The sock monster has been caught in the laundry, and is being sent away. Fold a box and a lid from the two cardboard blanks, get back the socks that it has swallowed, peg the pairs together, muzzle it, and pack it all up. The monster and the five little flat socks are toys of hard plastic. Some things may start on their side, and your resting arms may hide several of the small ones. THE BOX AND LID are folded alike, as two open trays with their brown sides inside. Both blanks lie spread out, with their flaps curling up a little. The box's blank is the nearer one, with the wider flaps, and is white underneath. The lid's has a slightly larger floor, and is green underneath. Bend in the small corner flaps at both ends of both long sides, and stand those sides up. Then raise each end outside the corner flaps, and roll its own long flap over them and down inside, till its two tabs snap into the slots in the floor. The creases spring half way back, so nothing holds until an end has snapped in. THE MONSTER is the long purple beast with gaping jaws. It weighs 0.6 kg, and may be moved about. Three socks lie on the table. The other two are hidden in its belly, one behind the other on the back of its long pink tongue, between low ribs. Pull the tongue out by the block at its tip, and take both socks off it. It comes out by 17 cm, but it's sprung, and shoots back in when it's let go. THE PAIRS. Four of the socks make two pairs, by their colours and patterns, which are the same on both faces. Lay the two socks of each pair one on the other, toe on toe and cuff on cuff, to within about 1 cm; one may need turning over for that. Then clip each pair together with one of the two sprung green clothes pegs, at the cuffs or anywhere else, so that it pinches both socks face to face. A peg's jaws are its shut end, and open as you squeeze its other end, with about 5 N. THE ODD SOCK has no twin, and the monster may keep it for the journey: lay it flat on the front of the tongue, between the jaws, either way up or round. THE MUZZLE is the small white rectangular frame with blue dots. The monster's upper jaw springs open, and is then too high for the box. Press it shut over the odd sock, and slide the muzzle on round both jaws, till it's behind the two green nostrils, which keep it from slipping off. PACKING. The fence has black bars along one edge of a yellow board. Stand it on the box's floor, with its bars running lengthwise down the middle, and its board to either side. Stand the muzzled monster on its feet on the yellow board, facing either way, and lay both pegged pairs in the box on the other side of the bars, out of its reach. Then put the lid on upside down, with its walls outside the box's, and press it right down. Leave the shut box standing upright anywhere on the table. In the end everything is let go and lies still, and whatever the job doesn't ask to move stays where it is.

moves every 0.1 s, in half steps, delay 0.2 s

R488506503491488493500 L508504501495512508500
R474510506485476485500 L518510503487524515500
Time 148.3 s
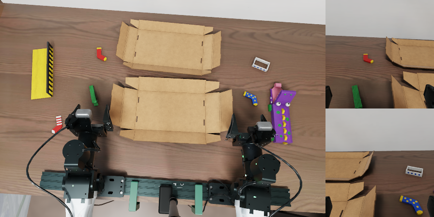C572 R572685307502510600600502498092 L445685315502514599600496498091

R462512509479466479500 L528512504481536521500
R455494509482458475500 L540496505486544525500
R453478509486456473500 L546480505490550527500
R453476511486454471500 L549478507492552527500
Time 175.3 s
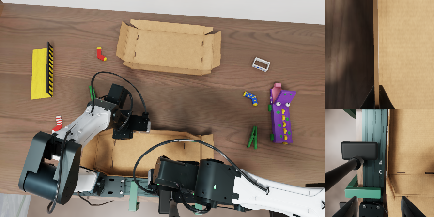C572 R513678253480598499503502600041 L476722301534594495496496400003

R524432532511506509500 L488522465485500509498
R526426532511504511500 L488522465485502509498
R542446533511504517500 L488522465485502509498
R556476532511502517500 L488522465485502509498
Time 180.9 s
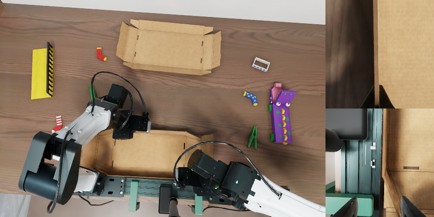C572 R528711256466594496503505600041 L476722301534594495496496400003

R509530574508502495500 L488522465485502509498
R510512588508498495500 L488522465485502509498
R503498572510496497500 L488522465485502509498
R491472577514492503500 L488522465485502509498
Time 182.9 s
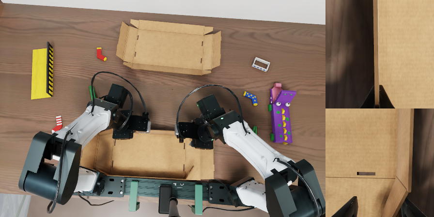C572 R529719291464593497503504600042 L476722301534594495496496400003

R506490466506510496500 L488522465485502509498
R507488461504514496500 L488522465485502509498
R510464473498528496500 L488522465485502509498
R510438499492542497500 L488522465485502509498
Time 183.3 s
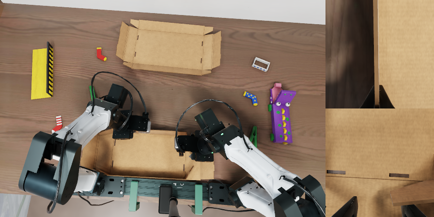C572 R528719280464593496500505600042 L476722301534594495496496400003

R513432521488550501500 L488522465485502509498
R510426535491552509500 L488522465485500509498
R523440537489552513495 L488522465485500509498
R530452532487552513495 L488522465485502509498
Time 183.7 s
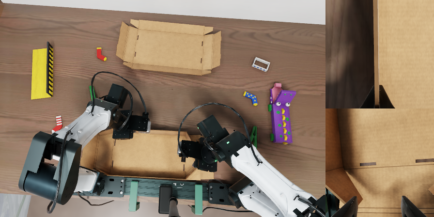C572 R531713273465593491515516598042 L476722301534594495496496400003

R536458530485548515493 L488522465485502509498
R538458528485546515495 L488522465485502509498
R538458530489542517492 L488522465485502509498
R540460527491540515494 L488522465485502509498
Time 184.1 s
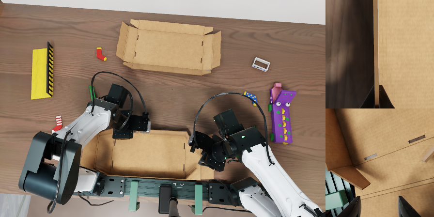C572 R536708273457589487540532586034 L476722301534594495496496400003

R540466527491536515492 L488522465485502509498
R542470529491536513494 L488522465485500509498
R540482529491534513493 L488522465485500509498
R540490527489534511500 L488522465485502509498
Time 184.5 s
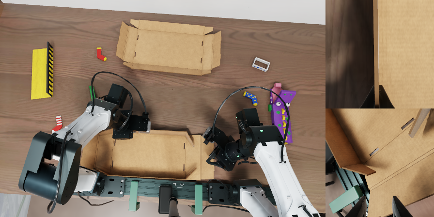C572 R542704272446583486556548568024 L476722301534594495496496400003

R538498524487534511494 L488522465485502509498
R537506520485534509500 L488522465485502509498
R537512516483536509494 L488522465485502509498
R537516510481536509500 L488522465485502509498
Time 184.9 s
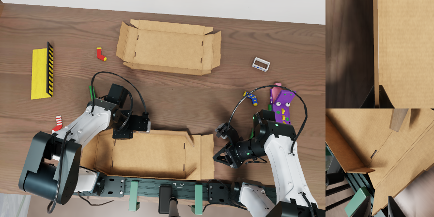C572 R547703274436576490564560548016 L476722301534594495496496400003

R534522504477536510495 L488522465485502509498
R534524502477536510500 L488522465485500509498
R526538502476532508500 L488522465485500509498
R518548503480528505500 L488522465485502509498
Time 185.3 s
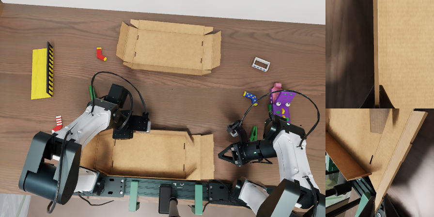C572 R551705275429570495567570526008 L476722301534594495496496400003

R510548501482524505500 L488522465485502509498
R510530499486516501500 L488522465485502509498
R510524501488514501500 L488522465485502509498
R512526505492514499500 L488522465485502509498
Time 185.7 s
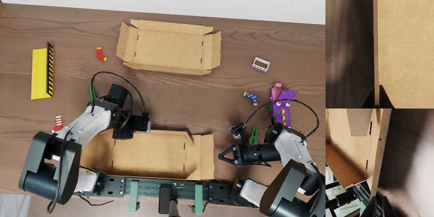C572 R552711275424565499565575511007 L476722301534594495496496400003

R512528503490512499500 L488522465485500509498
R510526501490512499500 L488522465485500509498
R512524501490512499500 L488522465485502509498
R512524501490512499500 L488522465485502509498
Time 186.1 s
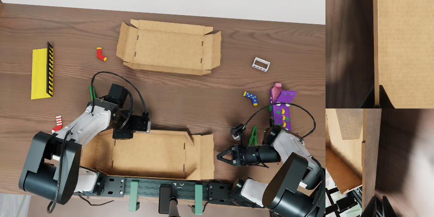C572 R551715275423564500564577505007 L476722301534594495496496400003

R512524503490510497500 L488522465485502509498
R512520501492508497500 L488522465485502509498
R512514501494506496500 L488522465485502509498
R512510501496504496500 L488522465485500509498
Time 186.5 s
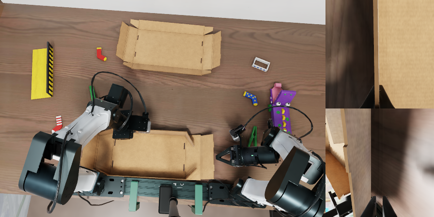C572 R551717276422563502563578500007 L476722301534594495496496400003

R514510503498504494500 L488522465485500509498
R514510503498504494500 L488522465485502509498
R514510501496504494500 L488522465485502509498
R514508503498504494500 L488522465485502509498
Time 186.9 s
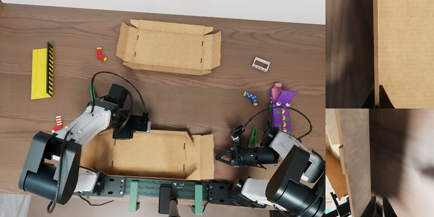C572 R551718275422562502562578499007 L476722301534594495496496400003

R514508503498502494500 L488522465485502509498
R514508503498502494500 L488522465485502509498
R516508503498502494500 L488522465485500509498
R516508503498502494500 L488522465485500509498
R516508503498502494500 L488522465485502509498
R516508503498502494500 L488522465485502509498
R516508503498502494500 L488522465485502509498
R514508503498502494500 L488522465485502509498
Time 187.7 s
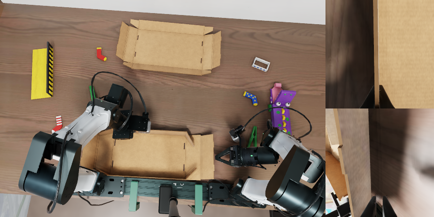C572 R551718275421562502562579498007 L476722301534594495496496400003

R512508503498500494500 L488522465485502509498
R512508501498500494500 L488522465485500509498
R512508503500500494500 L488522465485500509498
R512508503500500494500 L488522465485502509498
R512508503500500494500 L488522465485502509498
R512506501500500494500 L488522465485502509498
R512506501500500494500 L488522465485502509498
R512506501500500494500 L488522465485502509498
R512508501498500494500 L488522465485502509498
R512508501498500494500 L488522465485500509498
R512506501500500494500 L488522465485500509498
R512506501500500494500 L488522465485502509498
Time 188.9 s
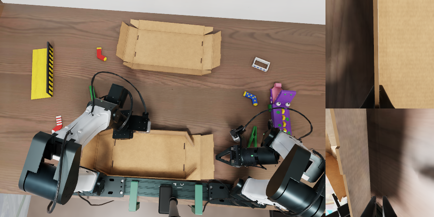C572 R551718276421562503562579497007 L476722301534594495496496400003

R512506501500500494500 L488522465485502509498
R482504503500498494500 L488522465485502509498
R454500503500498494500 L488522465485502509498
R434478502496500500508 L488522465485502509498
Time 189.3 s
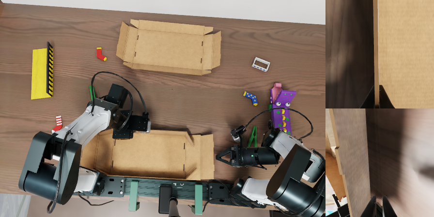C572 R551718276422562503562578497007 L476722301534594495496496400003

R432458505493508509508 L488522465485502509498
R446458508493512511521 L488522465485500509498
R456464507493512513517 L488522465485500509498
R458472505491510513524 L488522465485502509498
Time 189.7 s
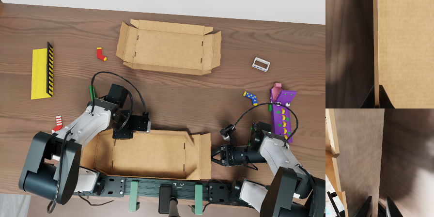C572 R542716276423564501564577502018 L476722301534594495496496400003

R456476505493508513517 L488522465485502509498
R448482503495506512523 L488522465485502509498
R442490504493508513516 L488522465485502509498
R440496500489508511508 L488522465485502509498
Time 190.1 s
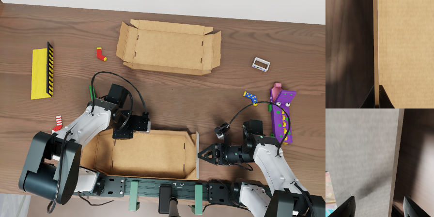C572 R535712276420560502560580501050 L476722301534594495496496400003

R443498494480510507500 L488522465485502509498
R447502494478510503500 L488522465485502509498
R450504495480510503500 L488522465485500509498
R462508497481512489491 L488522465485500509498
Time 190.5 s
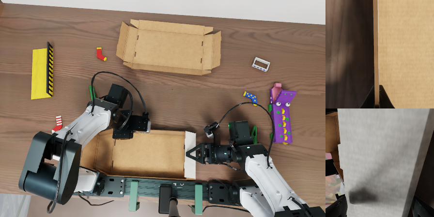C572 R526712277418557503557582505062 L476722301534594495496496400003

R474512496482512475491 L488522465485502509498
R484512503489510463491 L488522465485502509498
R487506509495508456495 L490522465484500507498
R487502515499506454493 L490522465484500507498
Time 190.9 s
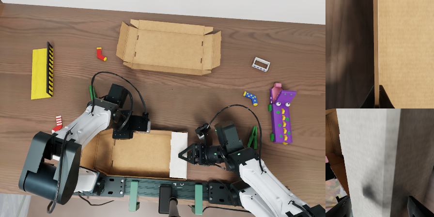C572 R520715276422563501563578498053 L476722301534594495495496400003

R489500517501506454495 L490522465484500507498
R491502519503506454492 L490522465484500507498
R493502518505504454494 L490522465484500507498
R493502520505504454491 L490522465484500507498
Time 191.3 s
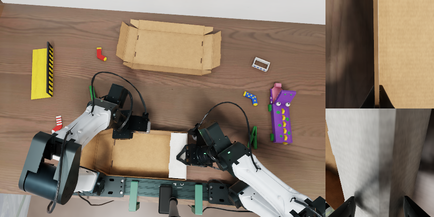C572 R520717275442582498582558496045 L476722301534594495495496400003

R495502522507506453494 L490522465484500507498
R498500524509506453491 L490522465484500507498
R498500524509506453494 L490522465484500507498
R500500526511506453491 L490522465484498507498
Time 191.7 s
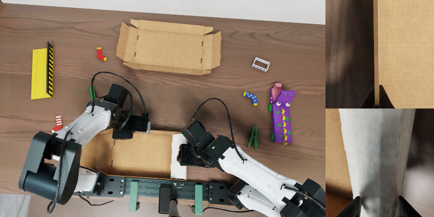C572 R520719274466594495594533496034 L476722301534594495495496400003

R500500526511504453494 L490522465484500507498
R502500528512504465485 L490522465484500507498
R502498528515504479487 L490522465484500507498
R502496528515504487481 L490522465484498507498
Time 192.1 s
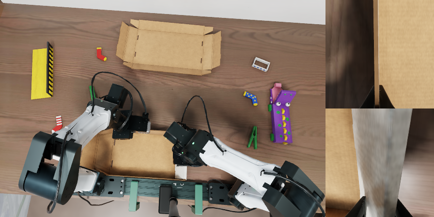C572 R521720274492599492600508497022 L476722301534594495495496400003

R500496526513500489486 L490522465484498507498
R496496526512498493492 L490522465484498507498
R496496524512496495492 L490522465484500507498
R496496524512496495492 L490522465484498507498
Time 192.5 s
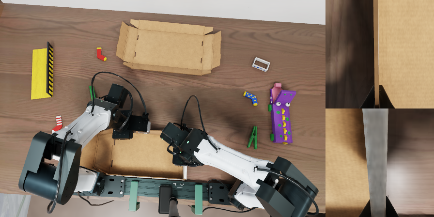C572 R523720274499600493600501494008 L476722301534594495495496400003

R496496524512496495492 L490522465484498507498
R496496524512496495492 L490522465484498507498
R496496524512496495492 L490522465484498507498
R496496524512496495492 L490522465484500507498
R496496524512496497492 L490522465484500507498
R496496524512496497492 L490522465484498507498
R496496524512496497492 L490522465484498507498
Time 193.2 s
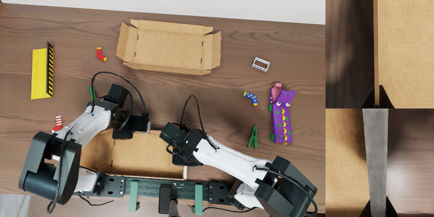C572 R523720274500600493600500494009 L476722301534594495495496400003

R496496524512496497492 L492518474488500505516
R496496524512496497492 L495512482492500505516
R496496524512496497492 L500504494498500502530
R495494518510498499492 L505488514506500498519
R497494510506500500492 L505458512506500498509
R499496508 L505430510
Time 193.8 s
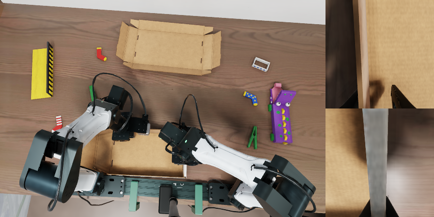C572 R523721276501600496600499496009 L475724299533594492495494400031

R498496506 L509432521510500495500
R518490523498504502492 L512422527512500495500
R537484540490506503492 L509416519508500495500
R530484536492504505492 L510428523510500495500
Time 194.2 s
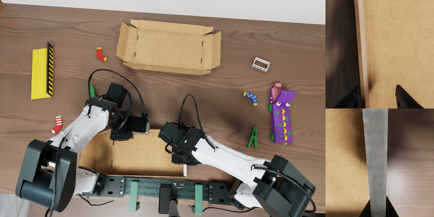C572 R523721276501600497600499497009 L474717298532594491495492400036

R531488548496504504492 L494440502510500495500
R536494560 L474454476
R534494560 L475456480510500495500
R530498554 L464472474512500495509
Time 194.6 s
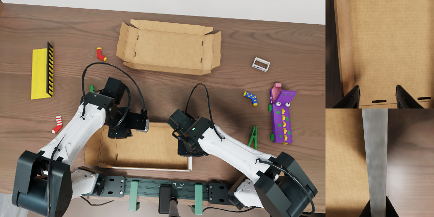C572 R528719283500600493600500494008 L474708297532594491495493400036

R527500544498492502492 L460490465508500497509
R525500538498492500492 L459498459504500498505
R520500533498494502492 L466498468506502498500
R515498521 L479496479504504498500
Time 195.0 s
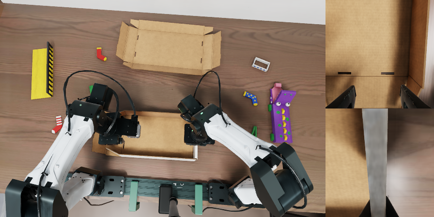C572 R533720292500600493600499494009 L467705292533594496497496400044

R513504513498498500492 L487504487504504498500
R511508507 L489510489
R512510505496500498492 L489514489
R514512503 L491510493
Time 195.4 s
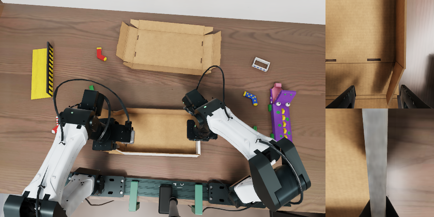C572 R536720295500600492600500496009 L464706288533594496497497400045

R514514503494502498492 L494510496506502498500
R514516501494502498492 L494508500506502498500
R516518499494504496492 L494508498506500498500
R516518497494504496492 L494506500
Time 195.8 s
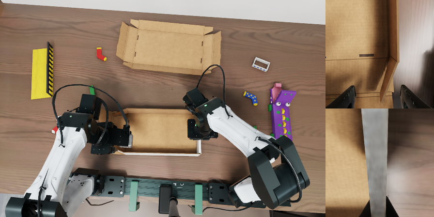C572 R536721296500600492600500498009 L462708286533594495497496400045

R516518497494504496492
R516518497494504496492 L500498504
R516518497494504496492 L500496506
R516518497494504496492 L500496506
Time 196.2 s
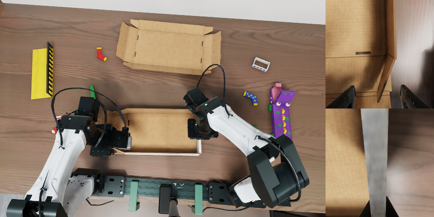C572 R536721296500600491600500498009 L461710285533594495497496400045

R514518497494504496492 L500496506
R514518497494504496492 L500496506
R514518497494504496492 L500496506
R516518497494504496492 L502496504
R514518497494504496492 L502498502
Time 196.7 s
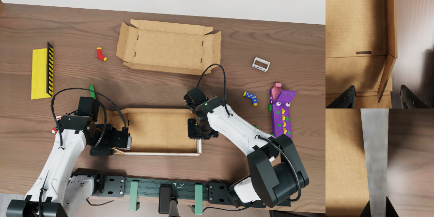C572 R536721296500600491600500498009 L461710285533594496497497400045

R514518495494504496492
R514518495496504496492
R514518495496504496492
R516518495496504496492 L504524494
R516518495496504496492 L503550488500496498500
R514518495496504496492 L501560490496494498500
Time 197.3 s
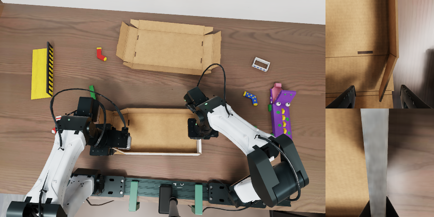C572 R536721296500600491600500498008 L461710286533594498496499400045

R516518495496504496492 L502556498494492498500
R516518495496504496492 L502534530494492498500
R514518495496504496492 L502514554492494499500
R514518495496504496492 L501500548494494500500
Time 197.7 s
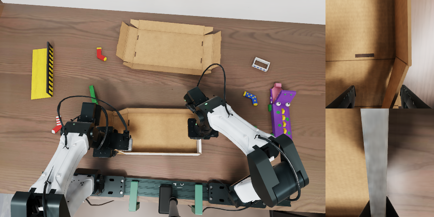C572 R536721296500600491600500498008 L461719286534594500497501400045

R516518495496504496492 L502482566
R516518495496504496492 L503472576504496500500
R516518495496504496492 L503440572
R516518495496504496492 L502414556
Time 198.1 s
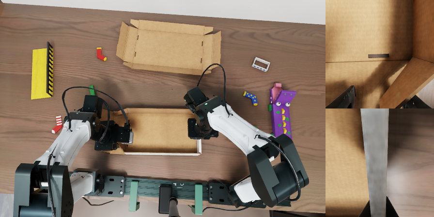C572 R536721296500600491600500498008 L461721293534594496498497400045

R514518495496504496492 L500430566
R514518495496504496492 L500458588508496499500
R516518495496504496492 L500484582
R516518495496504496492 L501496580
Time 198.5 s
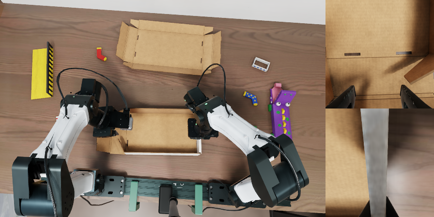C572 R536721296500600491600500498008 L461711303534594498498499400045

R514518495496504496492 L502496588
R516518495496504496492 L502494586
R516518495496504496492 L500520558
R514518495496504496492 L500544532
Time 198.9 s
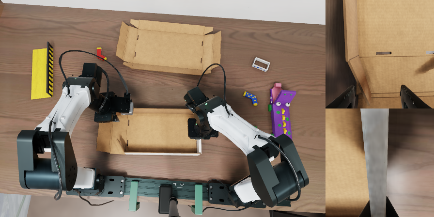C572 R536721296500600491600500498008 L462711315534594497499497400045

R514518495496504496492 L500556498
R516518495496504496492 L500562466492500501500
R516518495496504496492 L500542436492500501500
R514518495496504496492 L501520424494500500500
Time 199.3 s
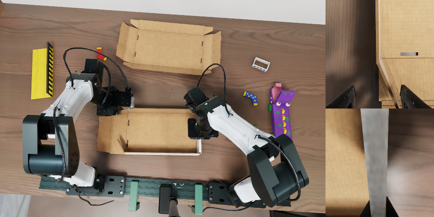C572 R536721296500600491600500498008 L462717320534594501499501400045

R514518495496504496492 L500500446
R516518495496504496492 L503486454502498500500
R514518495496504496492 L502488440
R514518495496504496492 L503464450492482497500
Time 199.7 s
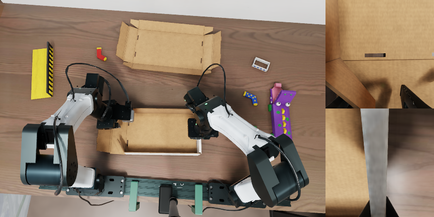C572 R536721296500600491600500498008 L461721309534594498499498400045

R516518495496504496492 L502438474484468495500
R516518495496504496492 L496432498479458491500
R514518495496504496492 L487432519481452491500
R514518495496504496492 L475444522481450489493
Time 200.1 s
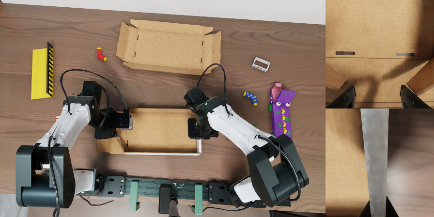C572 R536721296500600491600500498008 L461716300535593494506491401045

R514518495496504496492 L469458514479452487493
R516518495496504496492 L463466513477454486491
R516518495496504496492 L463472511473456486494
R516518495496504496492 L463474513473458486492
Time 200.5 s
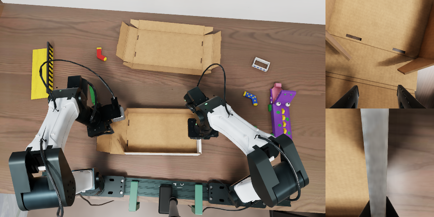C572 R536721296500600491600500498008 L456708300542591492530478407037

R514518495496504496492 L461474513475460486495
R514518495496504496492 L461476511475460486492
R514518495496504496492 L461480511475458486494
R516518495496504496492 L465488512475458486493
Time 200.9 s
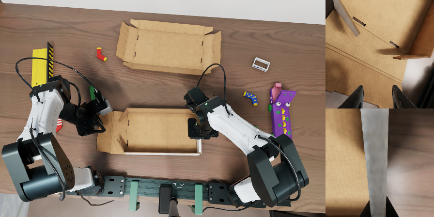C572 R536721296500600491600500498008 L449705300551585488547461421027

R516518495496504496492 L469496512473458486500
R514518495496504496492 L473502512471458486494
R514518495496504496492 L475506512471458486500
R514518495496504496492 L475508512471458486494
